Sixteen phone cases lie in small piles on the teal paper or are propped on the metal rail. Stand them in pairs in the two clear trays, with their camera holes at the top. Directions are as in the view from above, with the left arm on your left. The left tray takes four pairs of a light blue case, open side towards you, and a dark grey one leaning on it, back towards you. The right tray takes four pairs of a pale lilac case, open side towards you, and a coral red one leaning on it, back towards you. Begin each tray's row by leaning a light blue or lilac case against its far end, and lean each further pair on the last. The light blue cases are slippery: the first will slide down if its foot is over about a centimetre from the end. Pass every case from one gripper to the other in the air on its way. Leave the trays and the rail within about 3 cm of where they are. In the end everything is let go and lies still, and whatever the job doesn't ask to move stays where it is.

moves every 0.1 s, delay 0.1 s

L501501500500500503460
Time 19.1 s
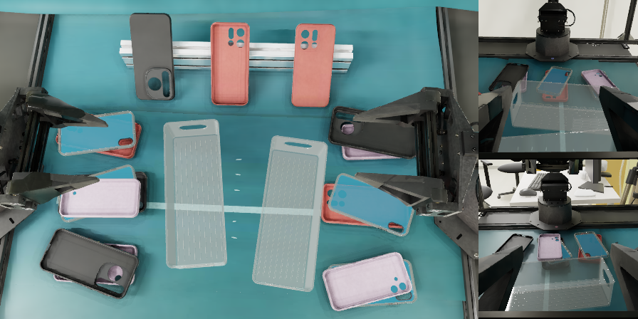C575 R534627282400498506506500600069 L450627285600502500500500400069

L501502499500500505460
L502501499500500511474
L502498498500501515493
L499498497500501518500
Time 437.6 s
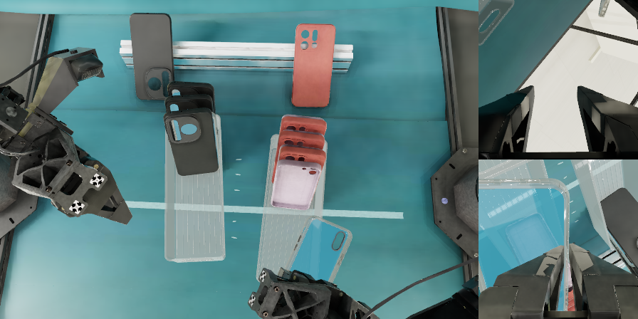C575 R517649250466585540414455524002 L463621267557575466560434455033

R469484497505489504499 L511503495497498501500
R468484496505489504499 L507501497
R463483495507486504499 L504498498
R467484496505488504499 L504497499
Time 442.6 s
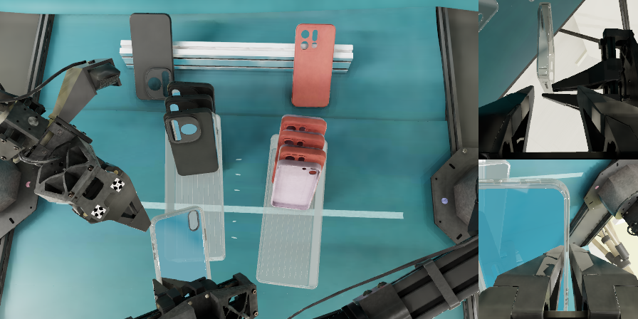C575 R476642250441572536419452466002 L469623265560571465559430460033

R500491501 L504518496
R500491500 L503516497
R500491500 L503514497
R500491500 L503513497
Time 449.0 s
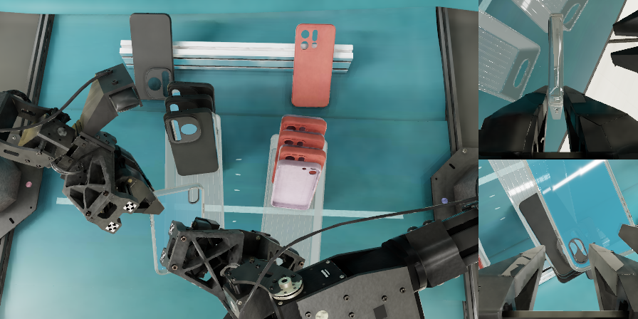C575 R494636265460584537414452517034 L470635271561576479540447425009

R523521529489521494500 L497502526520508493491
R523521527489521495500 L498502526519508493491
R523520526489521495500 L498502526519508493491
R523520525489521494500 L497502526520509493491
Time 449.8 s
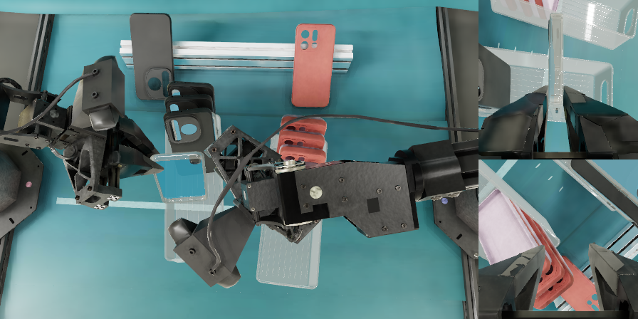C575 R507643281482594529434467567034 L468641285569572497512484402009

R525519520489521494500 L499523516504500497491
R524519519490521494500 L500527514
R524519517490521494500 L501531514
R525519516490522494500 L501533513
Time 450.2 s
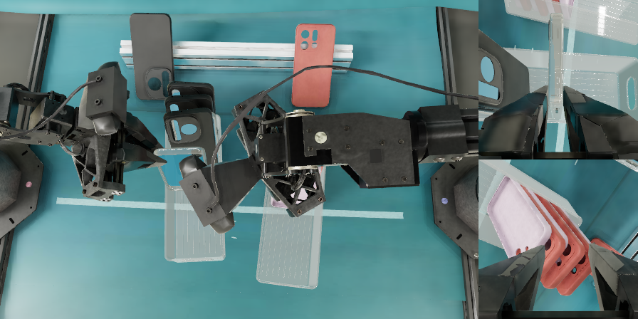C575 R513645288491597521453477585034 L468649289571571499509490401009

R525517515489522494500 L500526512
R525517515489522494500 L500519510499497500491
R524517514490522494500 L500509507
R523517512490521494500 L500505504
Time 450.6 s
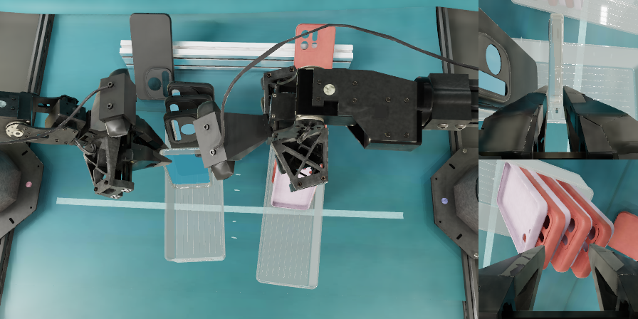C575 R519647293498599512477488597034 L468657292571571500510490401009

R523515511490521494500 L500503504
R523515510489522494500 L500502504
R522515509489522494500 L499502504
R522515509489522494500 L499501504
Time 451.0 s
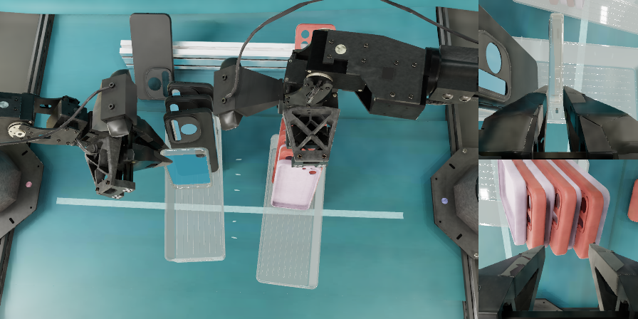C575 R524648298503600502503498600034 L468658292571571500510490401009

R522514509489522494500 L500500504
R521513507489521494500 L500501504
R520513507489521493500 L500501504
R519514506489522493500 L500500504
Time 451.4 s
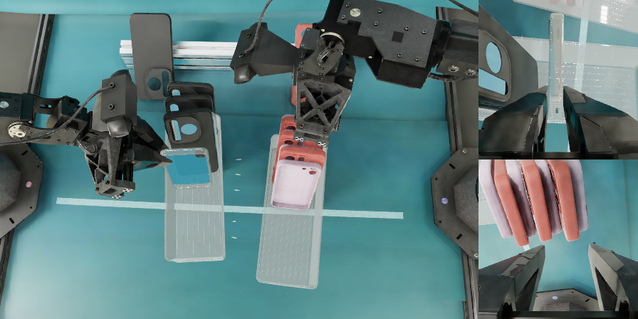C575 R528649302506599491529507595034 L468658292571571500510490401009

R519513505489522493500 L500501504
R519513505489522493500 L500501504
R518512504488521494500 L500500504
R517511503488521494500 L500500504
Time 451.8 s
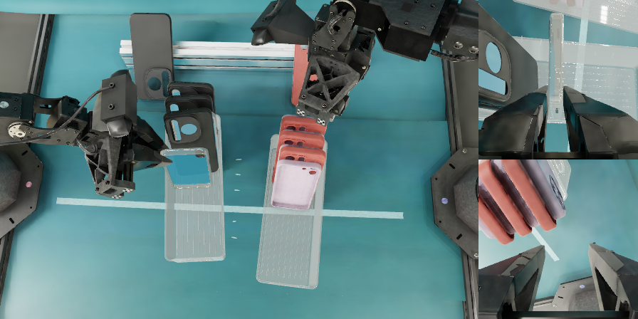C575 R532650306507598480554513583034 L468658292571571500510490401009

R516511503488522494500 L500500504
R515511503488522494500 L500501504
R514510503488521494500 L500500504
R514510502487521493500 L500501504
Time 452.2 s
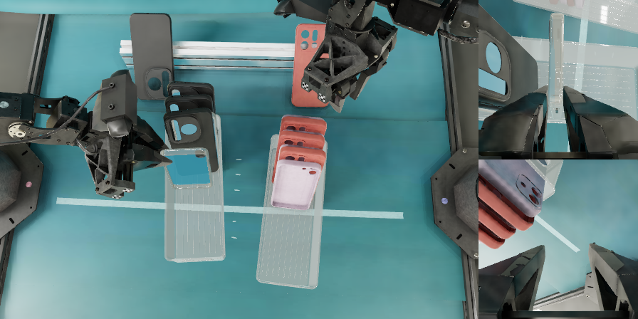C575 R535650311504595469575518564034 L468658292571571500510490401009

R513510502487521493500 L500501504
R512511501487521493500 L500500504
R512512502486521493500 L499501504
R511512502486521493500 L500500504
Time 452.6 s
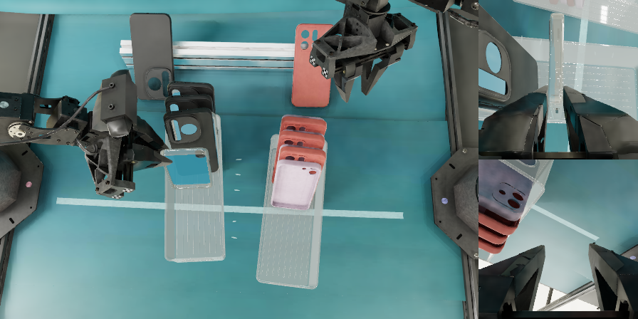C575 R537649315499592460589519541034 L468658292571571500510490401009

R510512502485521493500 L500501504
R509512501485521493500 L500501504
R508511502485521494500 L500501504
R507510502485521494500 L500500504
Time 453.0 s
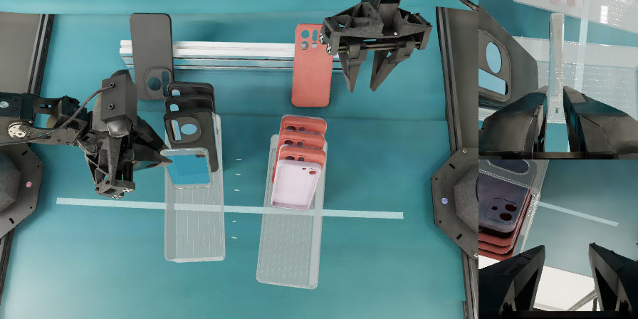C575 R539650320492587452597517515034 L468658292571571500510490401009

R507510502484521494500 L500501504
R506510502483520494500 L500501504
R505510502483520494500 L500501504
R505510502483520494500 L500500504
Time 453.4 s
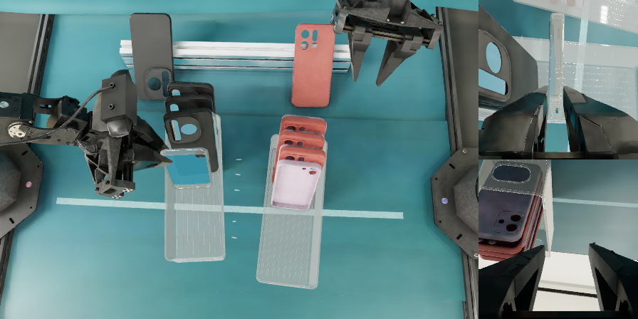C575 R540650325483581445598513488034 L468658292571571500510490401009

R504509502483521495500 L500500504
R504509503483521495500 L500500504
R503508504482520495500 L500501504
R503508503482520496500 L500501504
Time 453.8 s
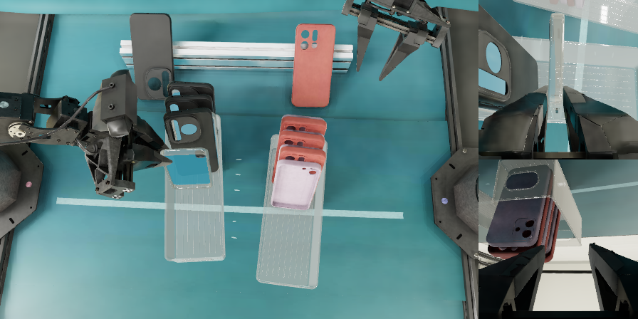C575 R542650331472575440593505462034 L468658292571571500510490401009

R503508504482520496500 L500501504
R502507504482520496500 L500500504
R501508504482518496500 L500501504
R501507503483516497500 L500501504
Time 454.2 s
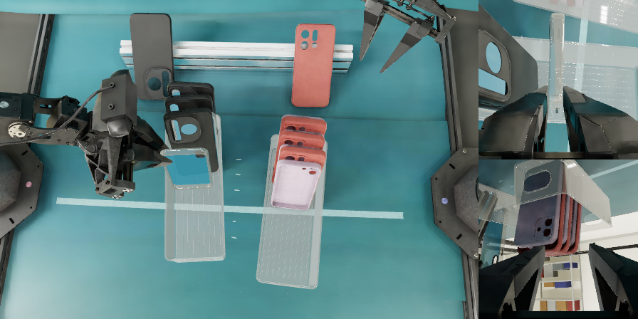C575 R543651336460568438581494441034 L468658292571571500510490401009

R500507501485513498500 L500501504
R500507501485512498500 L500500504
R500507502485513499500 L500500504
R500507502485513499500 L500501504
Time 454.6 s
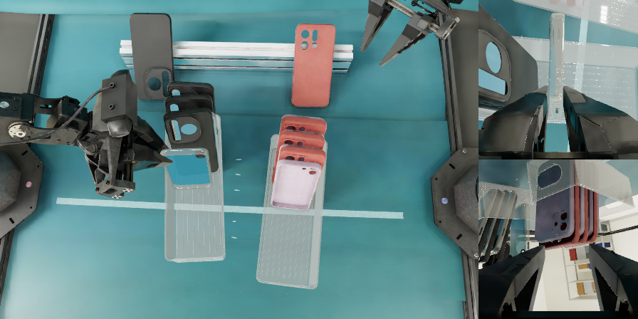C575 R544651341452562438570485430034 L468658292571571500510490401009

R500507500487509499500 L500501504
R499508497490505499500 L500501504
R498508494492502500500 L500501504
R498507494493502500500 L500500504
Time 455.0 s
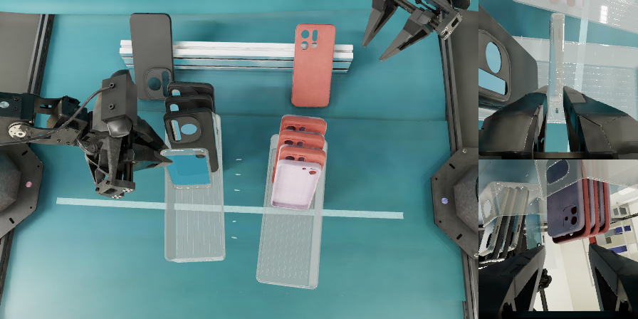C575 R545651343447559439564480425034 L468658292571571500510490401009

R498507494493501500500 L499500503
R498507494493501500500 L499500502
R499507494493501500500 L499501502
R498507494493501500500 L500501502
R498507494493501500500 L499501503
R498507494493501500500 L500500503
R498507494493501500500 L499501503
R498506494493501500500 L499501502
R499507494493501500500 L499500503
R498507493493501500500 L499501503
R498507494493501500500 L500500503
R498507494493501500500 L500500503
R499507494493501500500 L500500503
R498507494493501500500 L500500503
R498507494493501500500 L499500502
R498507494493501500500 L500500502
R498507494493501500500 L500500502
R499507494493501500500 L500500503
R498507494493501500500
R499507494493501500500 L500500502
R498507494493501500500 L500500503
R498507494493501500500 L500500502
R499507494493501500500 L501500505
R498507494493501500500 L501499508499499499492
R498507493493501500500 L502500511
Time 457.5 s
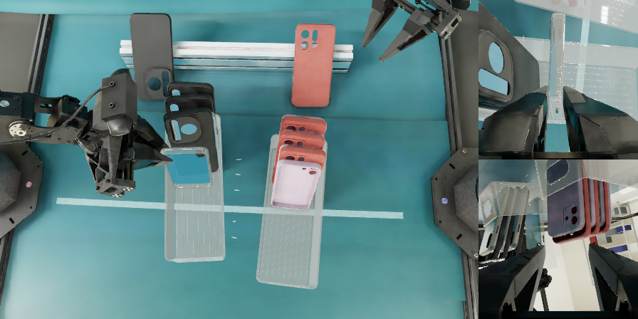C575 R545652343447559439563480425034 L468658293571571500510490401009

R498507494493501500500 L502500509499498499492
R498507494493501500500 L501500509
R499507494493501500500 L501501509
R498507494493501500500 L501501510
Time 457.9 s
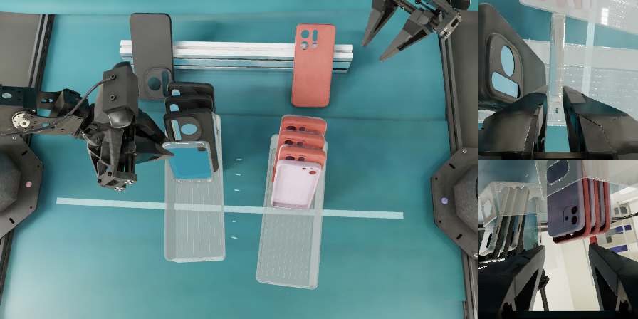C575 R545652343447559439563480425034 L468658295571570500510489401009

R498507494493501500500 L500502508
R498507494493501500500 L500503505
R498507494493501500500 L499506503
R498507494493501500500 L499506502
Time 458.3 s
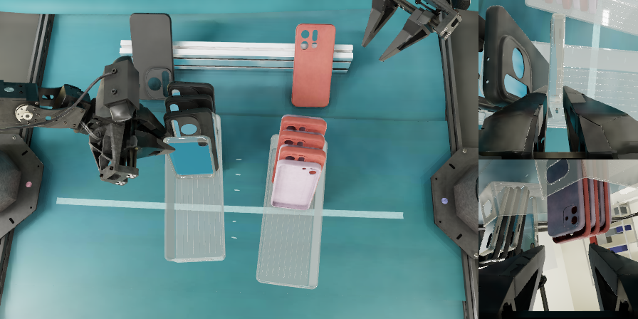C575 R545652343447559439563480425034 L468659297572570500511489401009

R498507494493501500500 L499506503
R499507494493501500500 L499506503
R498507494493501500500 L500506503
R498507494493501500500 L500505502
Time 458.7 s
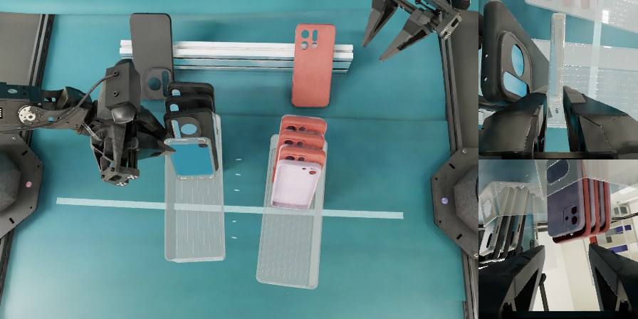C575 R545652343447559439563480425034 L468661297572570500510489401009

R498507494493501500500 L499506503
R498507494493501500500 L499506503
R498507494493501500500 L499506502
R499507494493501500500 L499506502
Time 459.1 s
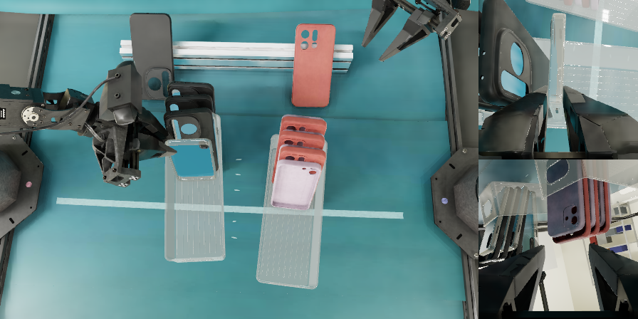C575 R545652343447559439563480425034 L469662297572570500511489401009

R498507493493501500500 L499506502
R499505495495501500500 L498506502
R499505496495501500500 L498506502
R499504496496501500500 L499506502
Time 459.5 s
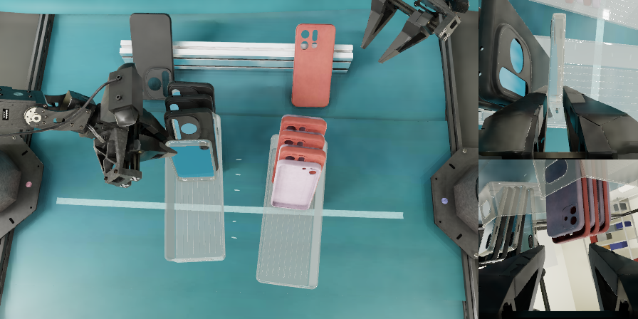C575 R545652343447557438563478426034 L468664297572570500511489401009

R499504496496501500500 L499506502
R499504497496501500500 L500500500500500500492
R499504496496501500500 L500500500
R499504496496500500500 L500500500
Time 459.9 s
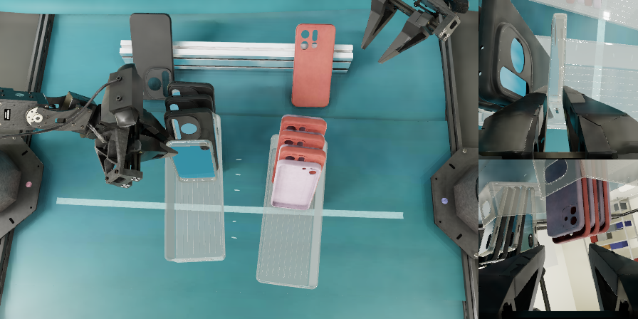C575 R545652342447557438563478425034 L469664298572569500511489401009

R499504496496501500500
R498505497494503500500
R497505498492505500500
R495505500489510501500
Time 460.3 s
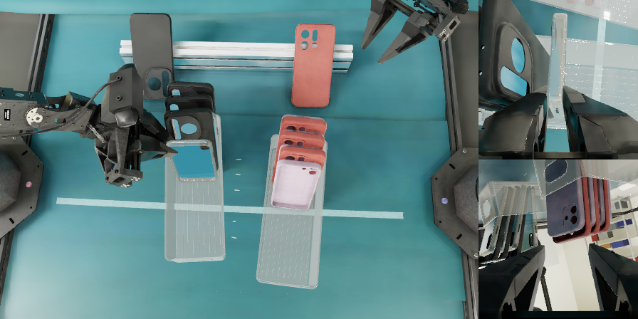C575 R545652342446557438562477425034 L469664298572569501511489401009

R494506502485515501500
R494507504483518501500
R494506505482518501500
R494507506481518501500
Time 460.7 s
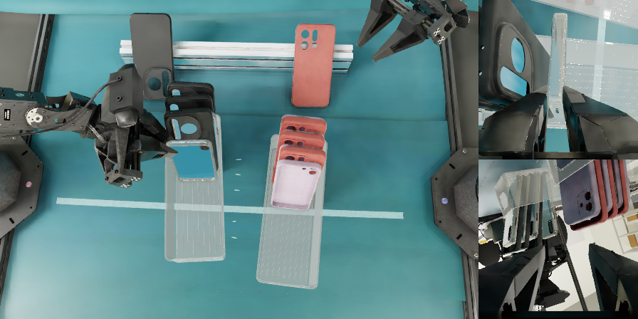C575 R544654345435548441549467419034 L469664298572569501511490401009

R494506507481518501500
R494506508481518501500
R495506508481518501500
R496506509480518501500
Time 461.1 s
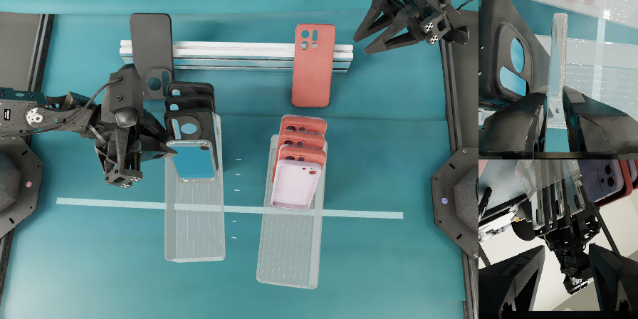C575 R543656349423537448532452418034 L469664297572569500511489401009

R497506510480518501500
R499507511480518501500
R499507512480518502500
R500507512480518502500
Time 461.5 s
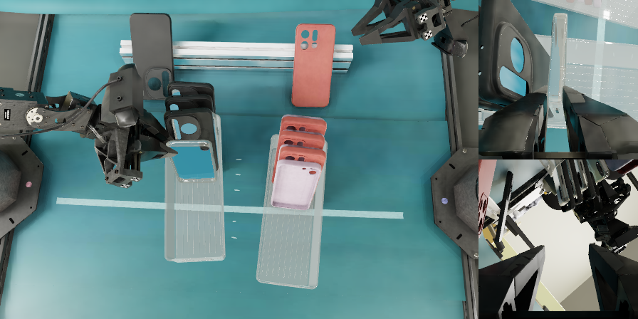C575 R544658354413528459516437424034 L469664297572569500511489401009

R501508512479518502500
R502510513480517502500
R503511514481516502500
R502519514484512502500
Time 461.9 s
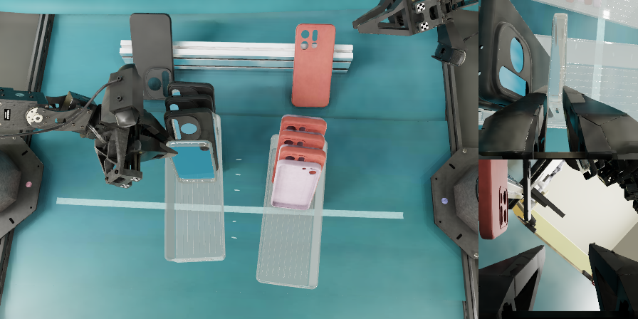C575 R546660359406520472503424435034 L469664297572569500511489401009

R501524514487509502500
R501521509491506502500
R501519506494503501500
R500518506496502501500
